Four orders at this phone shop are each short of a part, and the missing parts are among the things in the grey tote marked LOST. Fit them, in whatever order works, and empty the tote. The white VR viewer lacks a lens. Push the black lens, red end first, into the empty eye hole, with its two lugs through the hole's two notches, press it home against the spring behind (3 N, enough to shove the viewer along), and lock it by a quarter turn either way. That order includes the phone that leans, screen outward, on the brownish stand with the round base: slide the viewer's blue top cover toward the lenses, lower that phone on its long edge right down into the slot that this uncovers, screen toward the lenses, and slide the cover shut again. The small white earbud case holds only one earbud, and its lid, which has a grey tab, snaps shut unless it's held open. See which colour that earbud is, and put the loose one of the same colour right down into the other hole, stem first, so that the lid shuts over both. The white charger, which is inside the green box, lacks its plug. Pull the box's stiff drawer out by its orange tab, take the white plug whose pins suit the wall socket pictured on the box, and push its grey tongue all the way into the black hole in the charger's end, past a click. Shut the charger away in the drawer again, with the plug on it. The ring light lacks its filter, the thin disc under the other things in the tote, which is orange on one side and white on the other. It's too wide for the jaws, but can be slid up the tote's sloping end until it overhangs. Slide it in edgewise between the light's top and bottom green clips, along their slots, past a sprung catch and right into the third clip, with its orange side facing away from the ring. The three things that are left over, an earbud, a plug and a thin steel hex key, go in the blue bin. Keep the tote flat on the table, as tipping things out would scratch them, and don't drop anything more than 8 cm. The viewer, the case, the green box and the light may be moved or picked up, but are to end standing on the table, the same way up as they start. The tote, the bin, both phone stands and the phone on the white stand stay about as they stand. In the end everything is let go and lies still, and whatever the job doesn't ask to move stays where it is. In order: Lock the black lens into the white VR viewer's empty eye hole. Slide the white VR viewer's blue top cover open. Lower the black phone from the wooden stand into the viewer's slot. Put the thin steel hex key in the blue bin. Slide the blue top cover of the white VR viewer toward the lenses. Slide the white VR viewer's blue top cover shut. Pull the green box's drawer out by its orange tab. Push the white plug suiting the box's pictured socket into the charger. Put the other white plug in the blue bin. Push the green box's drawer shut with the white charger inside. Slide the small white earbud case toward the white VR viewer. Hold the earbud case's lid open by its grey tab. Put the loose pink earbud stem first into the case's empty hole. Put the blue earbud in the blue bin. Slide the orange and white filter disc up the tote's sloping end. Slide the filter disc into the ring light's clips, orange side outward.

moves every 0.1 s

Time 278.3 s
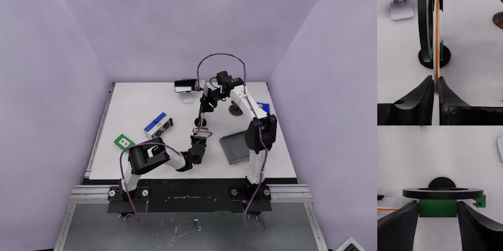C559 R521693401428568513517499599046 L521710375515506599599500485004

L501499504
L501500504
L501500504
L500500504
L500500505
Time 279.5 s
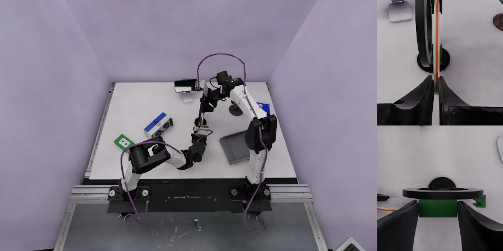C559 R521693401428568513517499599046 L521710377516506599599500484004

L500499504
L500500506
L500500506
L500501509
L501501512
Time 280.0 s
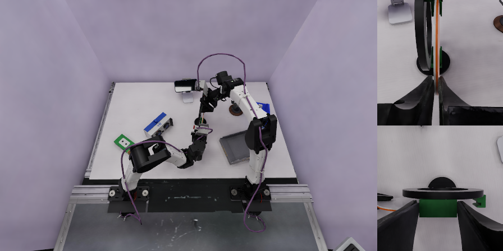C559 R521693401427568513517499599046 L522710380515506599599500485004

L502500516
L502500518
L502501517
L502500516
L501499512
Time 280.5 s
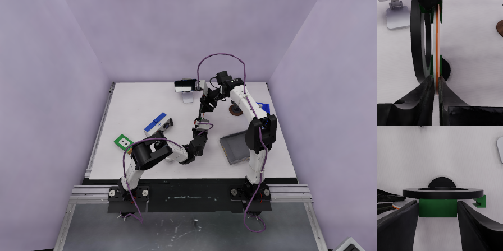C559 R521693402427567513517498599046 L523710386515506599599500485004

L500500511
L500500510
L501500510
L501500511
L501500510
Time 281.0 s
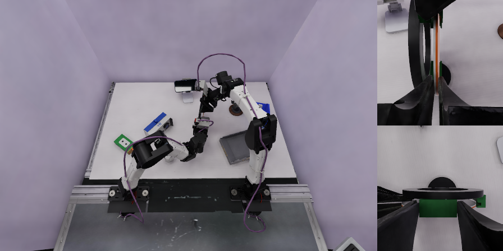C559 R521693402427567513517498599046 L523710390515506599599500485004

L501501508
L500501505
L500501502
hold
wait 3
L499500501500500500514
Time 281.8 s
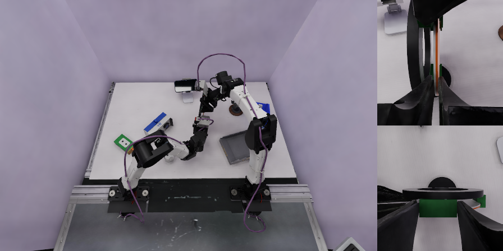C559 R521693402427567513517498599046 L523710391515506599599500485004

L499501501500499500505
hold
L498501500
L498501499
L499501498
L499501498
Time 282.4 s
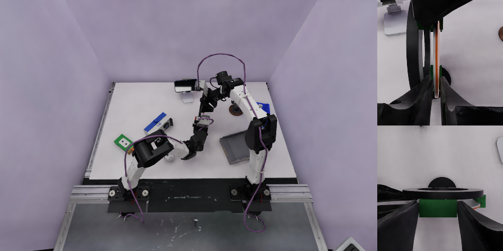C559 R521693402427567513517498599046 L523710392515506599599500485008

L499501498500500500505
L500501498500500500505
L500501498
L499501498
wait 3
L498501500
L498501500
L498501500
L498500492
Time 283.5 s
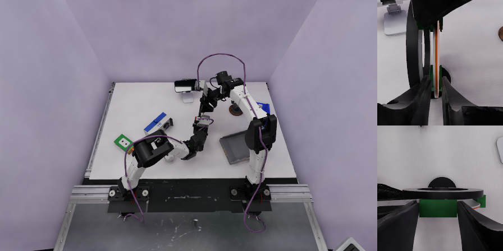C559 R521693402427567513517498599046 L523710392515506599599500485011

L498500486
L496500482
L497495481
L498488477502501498500
L498481473502501496500
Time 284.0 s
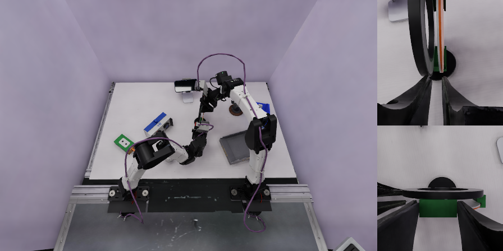C559 R521693402427567513517498599046 L521716385513509599599505486012

R501500501500500500507 L498470466503501495500
R501500501 L500459462503502493500
R500499501500500500509 L502461473503502492500
R500499501 L502470485502501494500
L502483496501500496500
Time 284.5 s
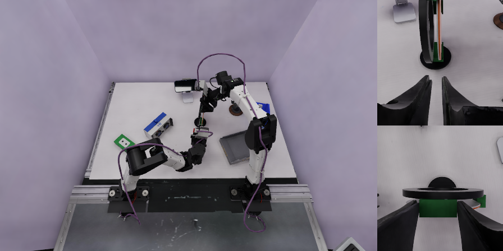C559 R521693402427568513516499599046 L520707374514506599599502486012

L502492499
L503492500
R500500501500500500514 L504492500500502498500
R501500500 L504492499500503498500
R500499502501500501496 L504492499500503498500
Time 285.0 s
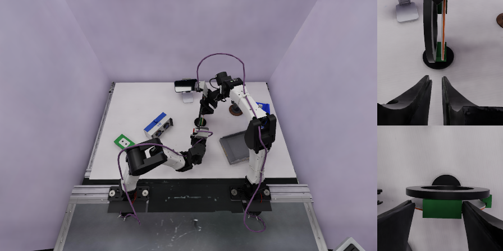C559 R521694400428569511516502599058 L520707374513506599599503487012

R499495505503500502488 L504492499501502497500
R499494505503500502491 L504495500
R499495504503500501500 L503499500
R499495504503500501500 L502500501
R498495503503500501500
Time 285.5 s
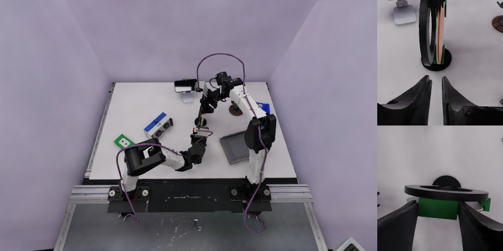C559 R521694400428569511516502599048 L520706374515505599599502485012

R499495504503500501500
R499495504
R499495504503500501500
R499495503
R499496502
R500497500501500501504
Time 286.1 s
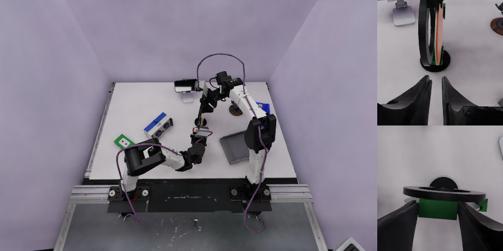C559 R521694401428568512516500599048 L521705374515505599599500485012

R500497499
R500498499 L500502500
R500498498 L500503500
R500498498 L500503500
R500498498 L500502500
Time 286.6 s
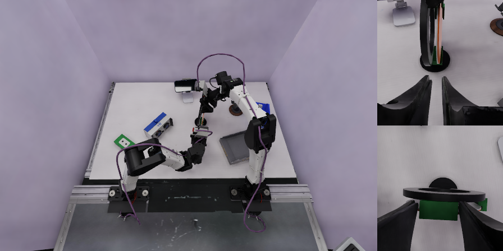C559 R521694402428568513516499599051 L521705374515504599599500485012

R500498498 L500502500
R500498498 L500502500
R500498498 L500502500
R500499498
R499500498
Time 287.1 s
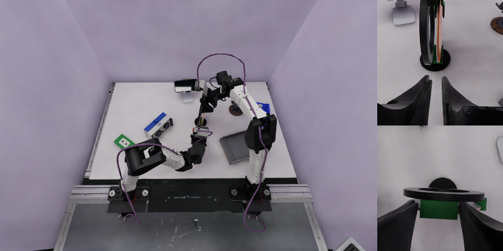C559 R521693402427568513516499599051 L521705374515505599599501485012

R499501498499499500507
R500502499499500500507
R500501499499500500505
hold
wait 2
R500501499499500500505
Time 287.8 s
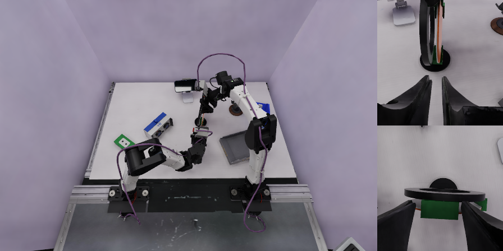C559 R521693401427567513516499599058 L521705374515505599599500485012

R500501499499500500505
R500501499
R500502499
R501502500
hold
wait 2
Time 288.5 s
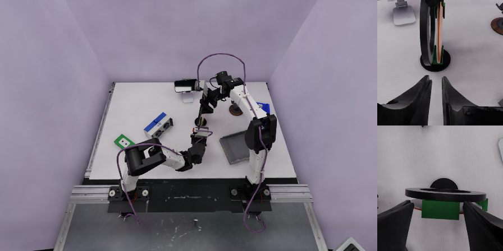C559 R521693401427567512516499599062 L521705374515505599599500485012

hold
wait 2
R506492500
R512483500
R516475499
R518474501
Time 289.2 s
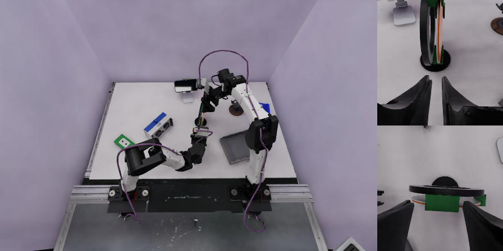C559 R523688401427567513516499599062 L521705374515505599599500485012

R517482500
R515488497
R513492497
R512494498
R512495500
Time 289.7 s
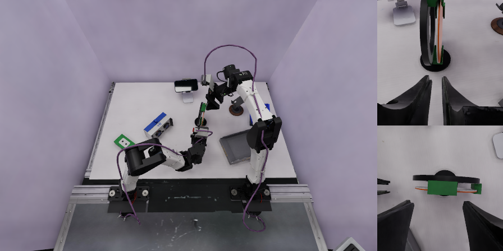C559 R527682400427567512516500599062 L521705374515505599599500485012

R511496501
R511496501
R510496502
R508497502
R506498503
